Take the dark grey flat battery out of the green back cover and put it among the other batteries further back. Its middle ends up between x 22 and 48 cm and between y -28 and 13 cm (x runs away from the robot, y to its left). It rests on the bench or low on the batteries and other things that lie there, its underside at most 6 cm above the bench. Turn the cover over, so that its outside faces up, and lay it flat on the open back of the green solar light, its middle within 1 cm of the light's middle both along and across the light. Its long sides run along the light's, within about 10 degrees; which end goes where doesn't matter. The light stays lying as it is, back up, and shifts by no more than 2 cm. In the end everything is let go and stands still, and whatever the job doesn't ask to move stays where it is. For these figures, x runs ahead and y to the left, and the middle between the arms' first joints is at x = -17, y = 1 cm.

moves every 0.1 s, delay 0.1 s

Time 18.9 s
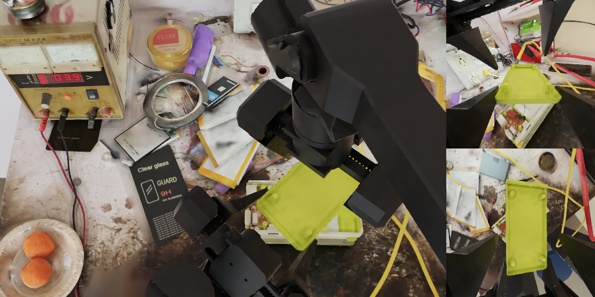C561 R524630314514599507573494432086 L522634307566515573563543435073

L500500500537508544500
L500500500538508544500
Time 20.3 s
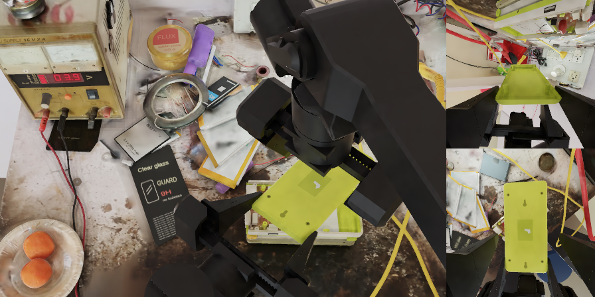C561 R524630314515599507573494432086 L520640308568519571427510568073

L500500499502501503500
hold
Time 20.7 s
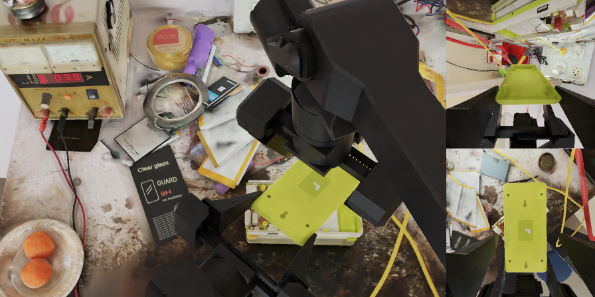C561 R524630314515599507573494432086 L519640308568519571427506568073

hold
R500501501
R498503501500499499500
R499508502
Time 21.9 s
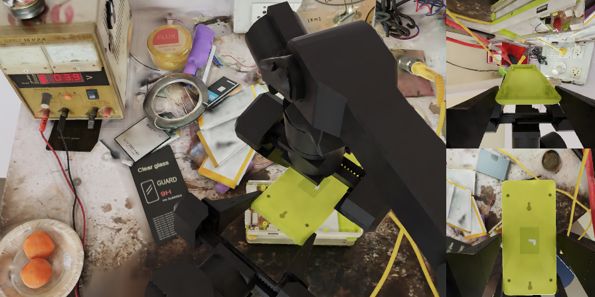C561 R524638316517598508574493433075 L519640308568519571427506568074

R500500500500500500493
R500500500500500500493
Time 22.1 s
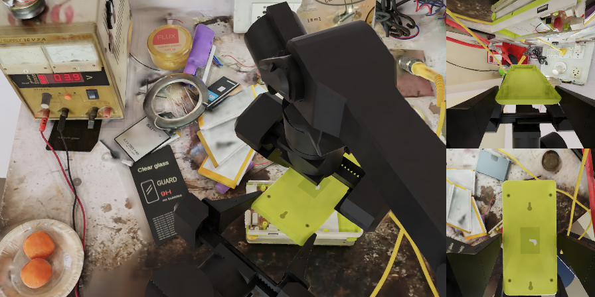C561 R524638316517598508574493433075 L519640308568519571427506568074

R500500500500500500493
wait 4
L500500500500500500514
L500500500500500500512
L498499498500500500508
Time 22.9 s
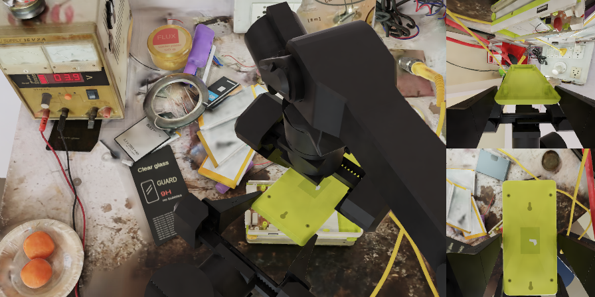C561 R525638315517598508574492433075 L519640308568519571427506568088

L496499495
L490500489
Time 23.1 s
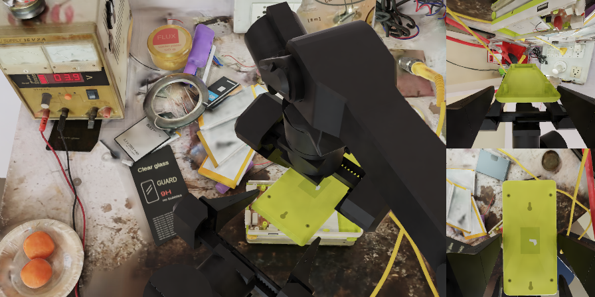C561 R525638315517598508574492433075 L519640307568519571427506568086

L485499484
R500503500500506500490 L473495489499495501500
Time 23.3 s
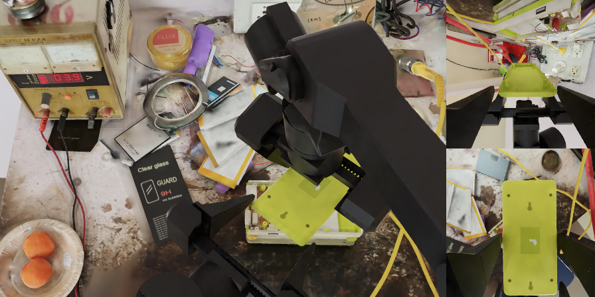C561 R525638315517598508574492433075 L516639304568519571427506568086

R500507501500511499490 L463491495498490501500
R500513501502522497504 L453488507497484502500
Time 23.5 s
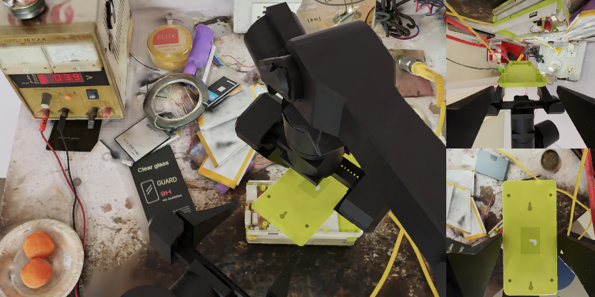C561 R525639316518598507569492428074 L508637303564520575423506564086

R499518502503530496500 L447486517496480502500
R499521502504536494500 L443483522496478502500
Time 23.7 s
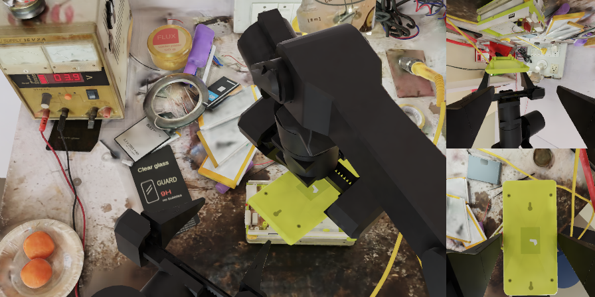C561 R524642316523597505553492415074 L497634307552523582415506553086

R499523502505537494500 L442482523495477502500
R499522502506534494500 L447485521495479502500
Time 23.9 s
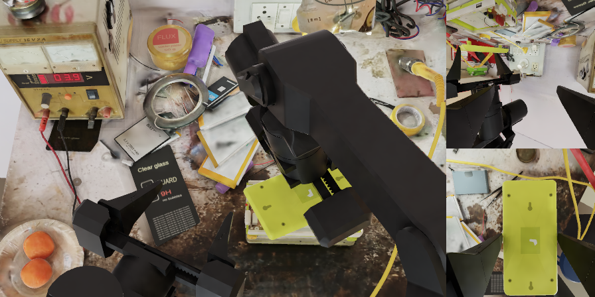C561 R524647317528596501529493405074 L485631313538526589408506538086

R499520501506531494500 L452486519496481501500
R499515501504520496500 L468492512497487500500
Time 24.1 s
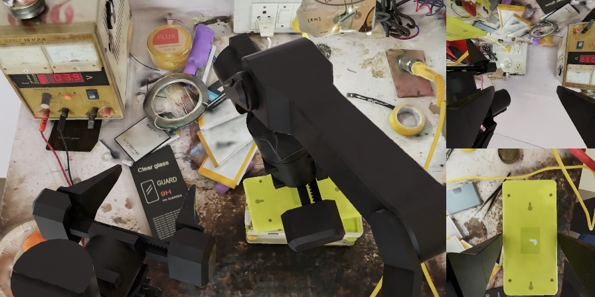C561 R524651317533595499507496400074 L475628317526529592403506525086

R499510501503512497500 L481495507498493500500
R500505500501504499500 L493499503
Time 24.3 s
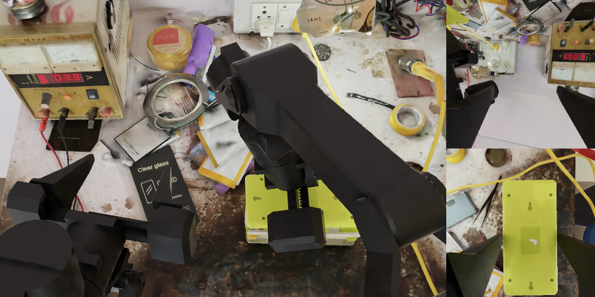C561 R524653318534594498499498400074 L471627319520531593402506519086

R501502499 L497500501
hold
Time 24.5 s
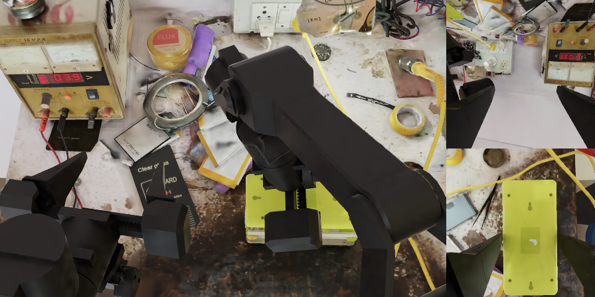C561 R524654317535594498497498400074 L470627319520531593402506519086

hold
hold
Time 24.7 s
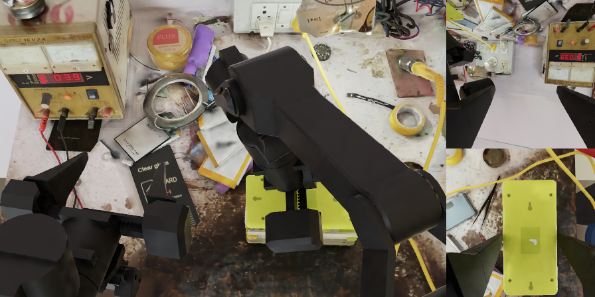C561 R524654318535594498497499400074 L470627319520531593402506519086

hold
R500501501
hold
R500504501500501501500
R501507501501501502500
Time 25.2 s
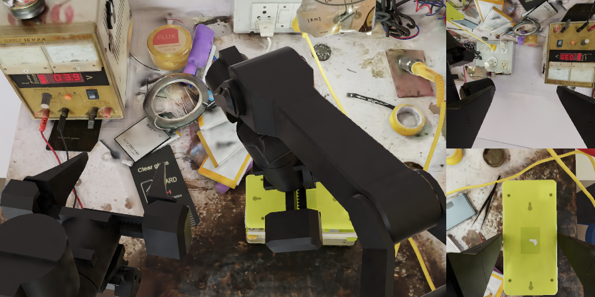C561 R524654318534594498497499400074 L470627319520531593402506519086

R500510500
R500510499
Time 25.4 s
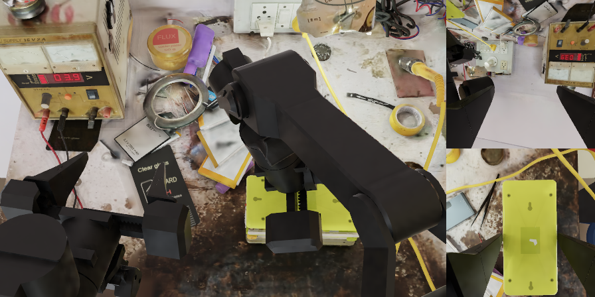C561 R525656318533594498496500400074 L470627319520531593402506519086

R500508499
R500506500
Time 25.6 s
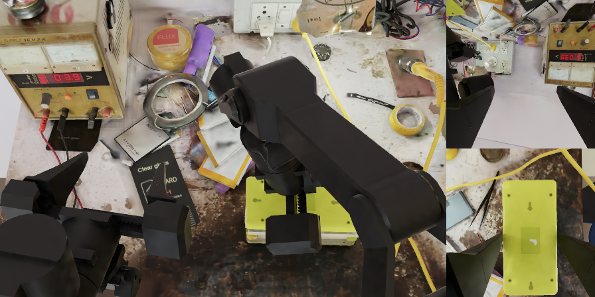C561 R525658318533594498496500400074 L470627319520531593402506519086

R500503501
hold
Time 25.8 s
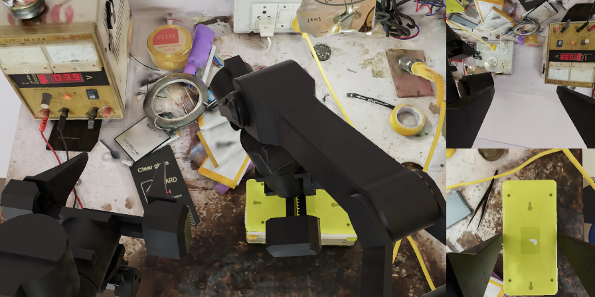C561 R525658318533594498496500400074 L470627319520531593402506519086

hold
hold
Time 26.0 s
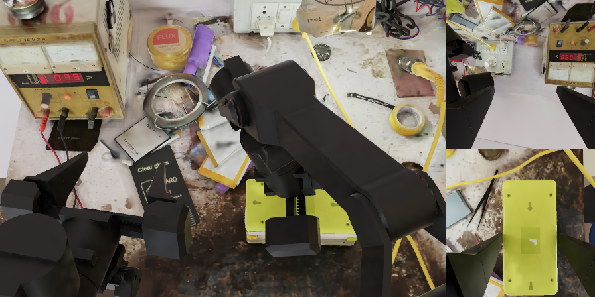C561 R525659318533594498496499400074 L470627319520531593402506519086

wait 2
R500500500500500500514
R500500500500500500512
R500500500500500500509
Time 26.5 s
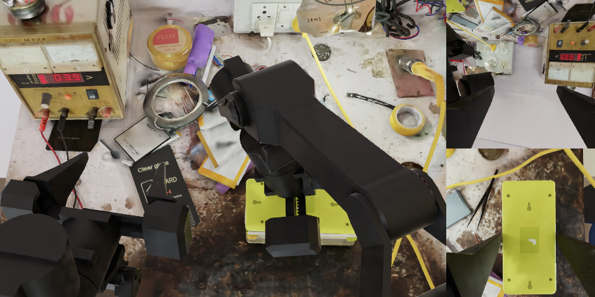C561 R525659318533594498496499400088 L470627319520531593402506519086

hold
hold
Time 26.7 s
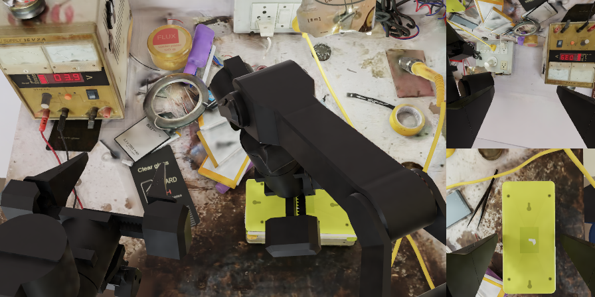C561 R525659318533594498496499400086 L470627319520531593402506519086

hold
hold
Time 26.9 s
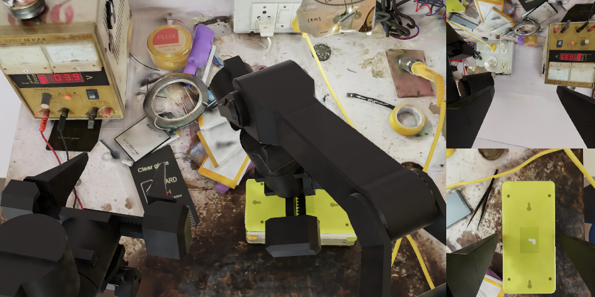C561 R525659318533594498496499400086 L470627319520531593402506519086

hold
R500499500
R500497500
R498490500
R497483500
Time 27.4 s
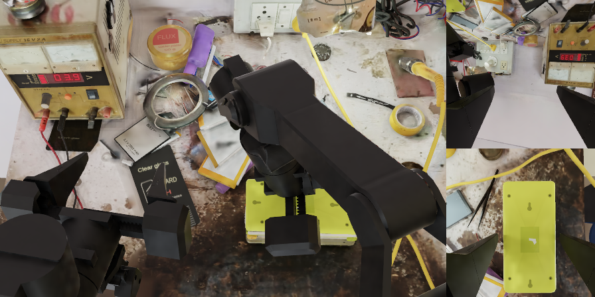C561 R524657318533594498496500400086 L470627319520531593402506519086

R497477500
R497474500
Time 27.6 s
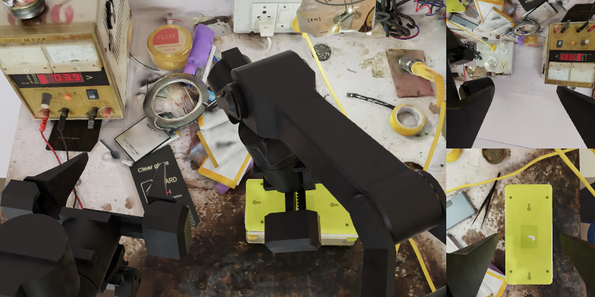C561 R524653318533594499497500400086 L470627319520531593402506519086

R497475500
R497478499
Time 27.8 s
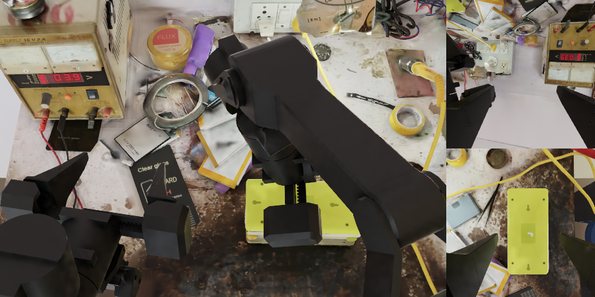C561 R523648318533594499497500400086 L470627319520531593402506519086

R498486499
R499494500
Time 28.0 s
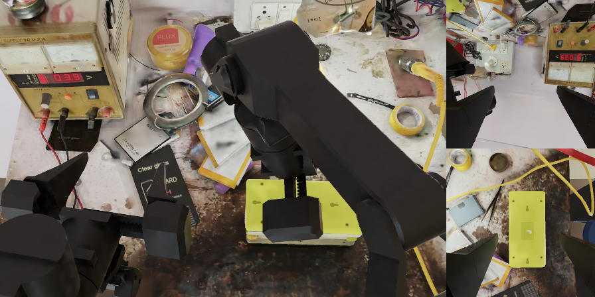C561 R523644318533594498497499400086 L470627319520531593402506519086

hold
hold
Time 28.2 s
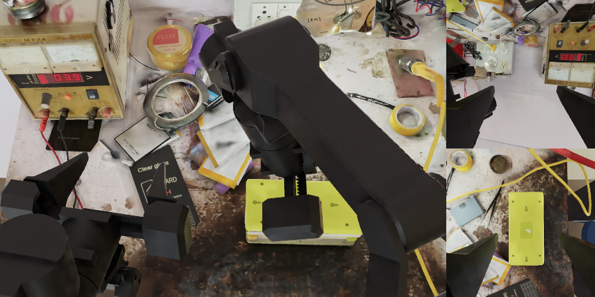C561 R523644318533594498497499400086 L470627319520531593402506519086

hold
hold
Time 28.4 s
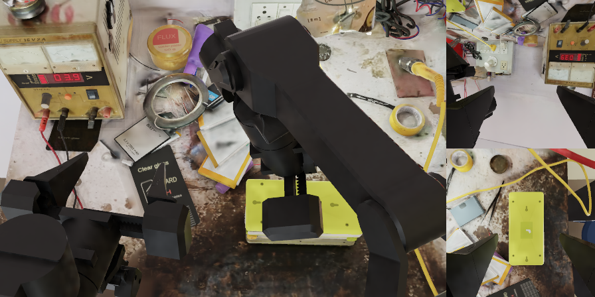C561 R523644318533594498497499400086 L470627319520531593402506519086

hold
hold
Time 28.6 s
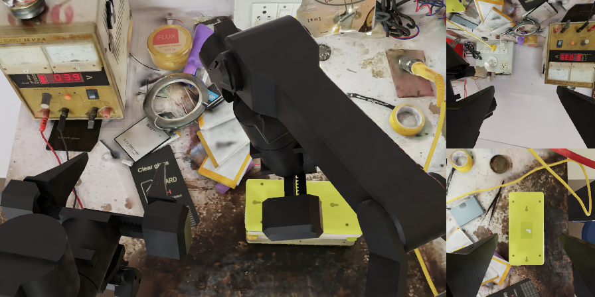C561 R523644318533594498497499400086 L470627319520531593402506519086

hold
hold
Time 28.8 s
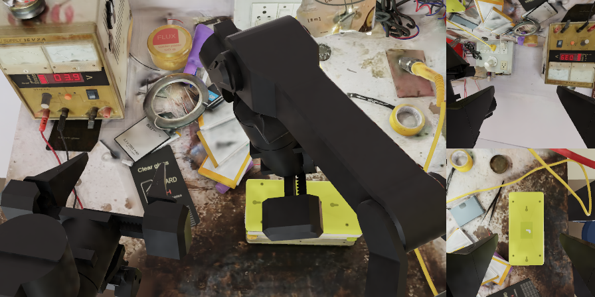C561 R523644318533594498497499400086 L470627319520531593402506519086

hold
hold
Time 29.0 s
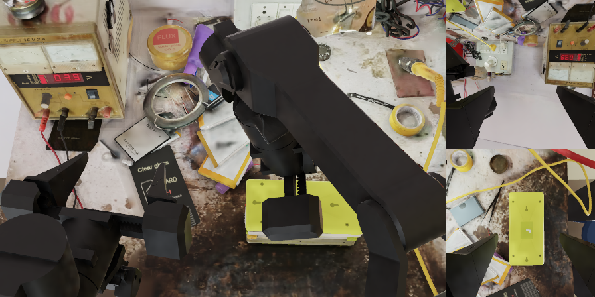C561 R523644318533594498497499400086 L470627319520531593402506519086

hold
hold
